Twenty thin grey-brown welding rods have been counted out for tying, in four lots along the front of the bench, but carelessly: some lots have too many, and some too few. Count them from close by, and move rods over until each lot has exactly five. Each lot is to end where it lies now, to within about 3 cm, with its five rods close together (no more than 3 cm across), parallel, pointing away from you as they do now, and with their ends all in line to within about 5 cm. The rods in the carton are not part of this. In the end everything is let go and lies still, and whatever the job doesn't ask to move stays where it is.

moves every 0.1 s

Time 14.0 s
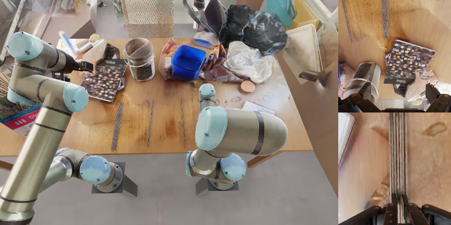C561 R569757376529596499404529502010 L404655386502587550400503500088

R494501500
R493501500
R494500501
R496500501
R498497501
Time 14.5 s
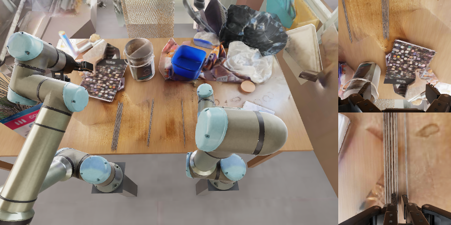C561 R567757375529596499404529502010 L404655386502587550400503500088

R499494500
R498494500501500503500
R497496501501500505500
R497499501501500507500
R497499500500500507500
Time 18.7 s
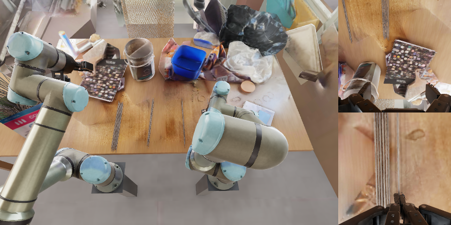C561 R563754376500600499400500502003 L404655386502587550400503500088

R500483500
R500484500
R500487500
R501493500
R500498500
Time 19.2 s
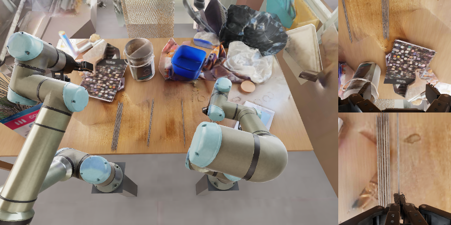C561 R563749376500600500400500502003 L404655386502587550400503500088

hold
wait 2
R493500502
R472502505
R445505506500498500497
R423508502
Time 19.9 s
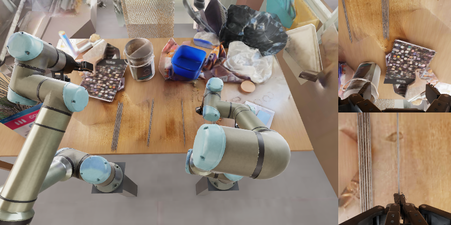C561 R550750376500600500400500501003 L404655386502587550400503500088

R417509495500497500497
R425509490
R449506491
R476503495
R494500499
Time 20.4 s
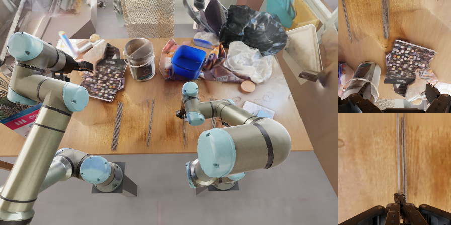C561 R526753373500600500400500499003 L404655386502587550400503500088

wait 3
R498504500
R495508500
R495510500
R497509500
R500508500
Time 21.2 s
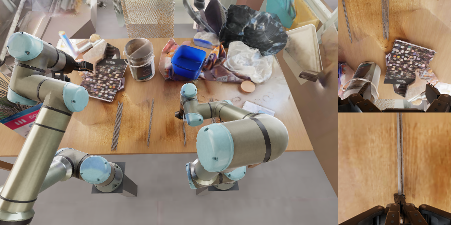C561 R524756373500600500400500499003 L404655386502587550400503500088

R500506499
R500505499
R500503499500499500514
R500502499500499500508
R500501499500499500507
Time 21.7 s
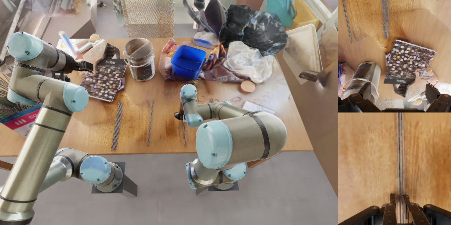C561 R524757373500600500400500499012 L404655386502587550400503500088

hold
hold
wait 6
R500494500
R500488500
R500482501
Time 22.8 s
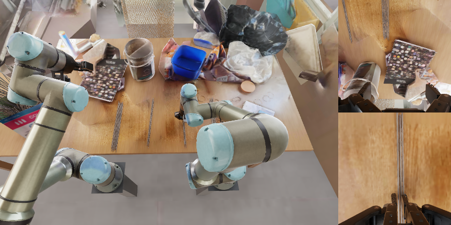C561 R524755372501600500400501498010 L404655386502587550400503500088

R500482501
R500482501
R500489501
R500495501
hold
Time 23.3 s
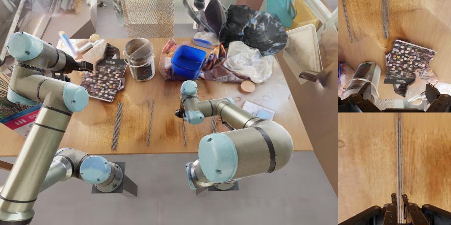C561 R524750373500600500400500498010 L404655386502587550400503500088

hold
R514502504501501498500
R549507511502501492500
R591513513502502484500
R616514506500503479500
R611510495497504480500
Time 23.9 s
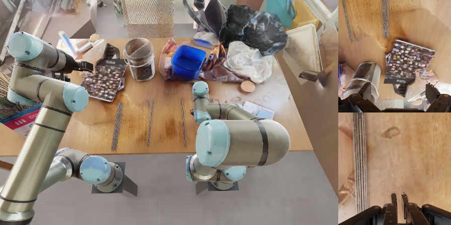C561 R556754377520598502402520501010 L404655386502587550400503500088

R578505491497503486500
R537502494498501493500
R509501498
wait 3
R500502500
R499504500
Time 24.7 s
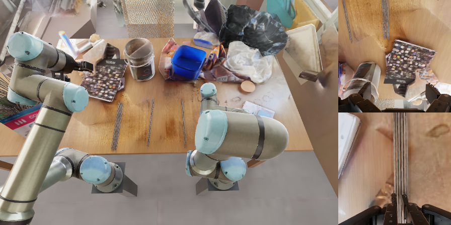C561 R571755376529596499404529502010 L404655386502587550400503500088

R500505500
R500504499
R500504499
R500503500
R500503500
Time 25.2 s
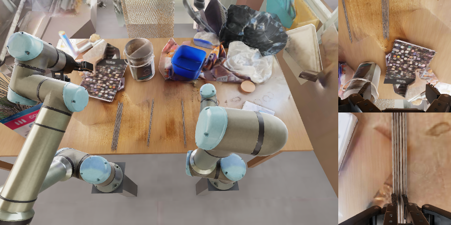C561 R570757376529596499404529502010 L404655386502587550400503500088

hold
R499501499
R498501499
R496501499
R494501499
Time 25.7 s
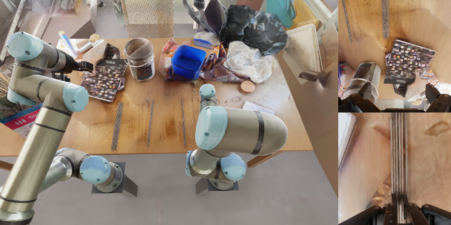C561 R570757376529596499404529502010 L404655386502587550400503500088

R493501500
R494500501
R496500501
R498496500
R499493500
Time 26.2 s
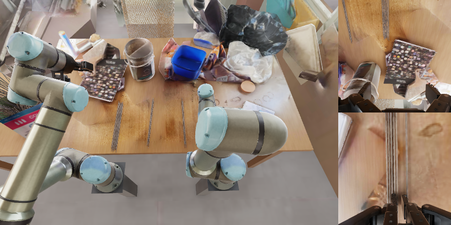C561 R568757375529596499404529502010 L404655386502587550400503500088

R498493500500501503500
R497497501501500506500
R497499501501500508500
R497499500501500507500
R497499500500501506500
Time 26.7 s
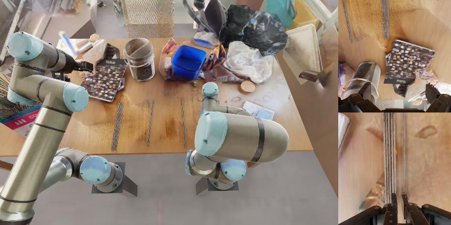C561 R566755376521598499402521503010 L404655386502587550400503500088

R497499500500500506500
R497499500500500506500
R497500501501500507500
R497501500501500507500
R498502500501500508500
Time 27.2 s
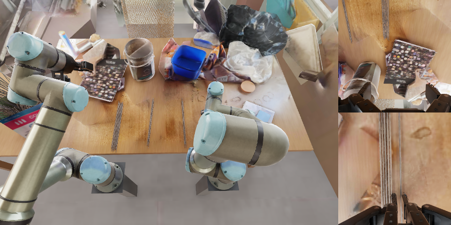C561 R565755376510599500401510503010 L404655386502587550400503500088

R498502500501500508500
R498502500500500508500
R497502500500500507500
R498501500500500504500
hold
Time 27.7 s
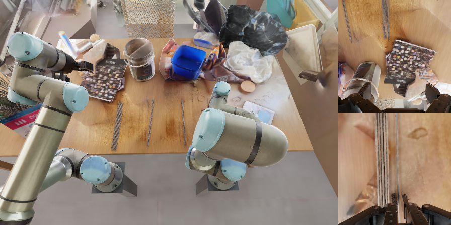C561 R564756376501600500400501503010 L404655386502587550400503500088

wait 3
R500501500
R500505500
R501507500
R500505499
hold
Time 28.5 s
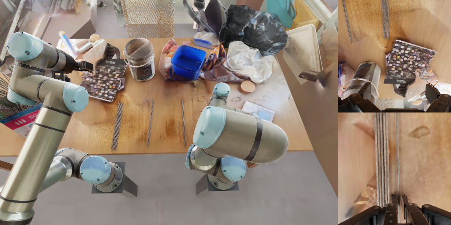C561 R564758376501600500400501503010 L404655386502587550400503500088

hold
hold
hold
R500500500500500501490
R500500500500500501490
R500500500500500500491
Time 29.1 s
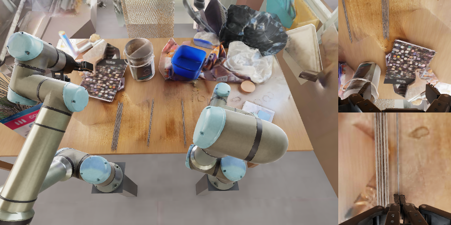C561 R564758376500600500400500503003 L404655386502587550400503500088

hold
hold
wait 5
R501498500
R501495500
R500489500
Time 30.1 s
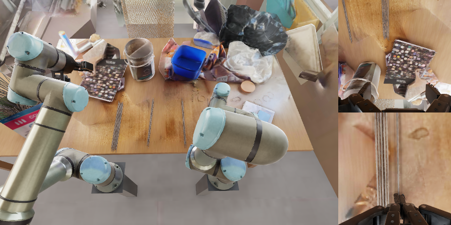C561 R564757375500600500400500503003 L404655386502587550400503500088

R500485501
R500483501
R501483501
R501482501
R500486501
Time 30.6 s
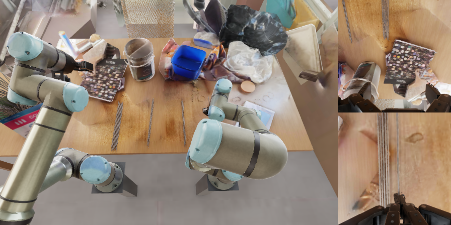C561 R564750375500600500400500503002 L404655386502587550400503500088

R500493501
hold
hold
hold
R493500502
R472502504
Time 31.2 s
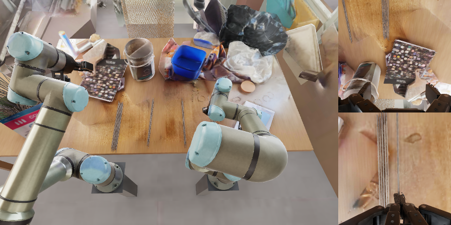C561 R562749376500600500400500503002 L404655386502587550400503500088

R445505505500498500498
R424507502
R418509496500497500498
R426508491
R449506491
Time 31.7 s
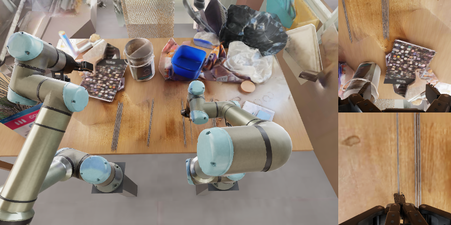C561 R531752374500600500400500500002 L404655386502587550400503500088

R476502495
R494501499
hold
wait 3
R498504500500499500498
R495508500
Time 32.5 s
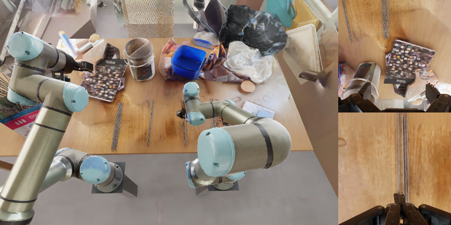C561 R526753373500600500400500499002 L404655386502587550400503500088

R495509499
R497508499
R499507499
R500506499
R500505499
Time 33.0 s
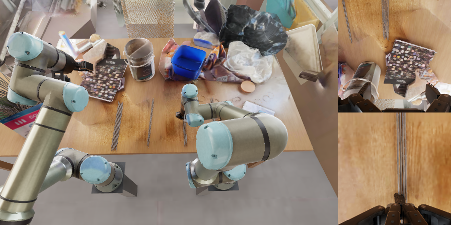C561 R525757373500600500400500499002 L404655386502587550400503500088

R500503499500500500514
R500502499500500500509
R500500499500500500509
hold
hold
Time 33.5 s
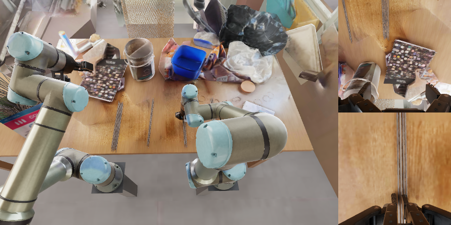C561 R525757373500600500400500499010 L404655386502587550400503500088

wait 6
R500494500
R500488500
R500483501
R500484501
R500484501
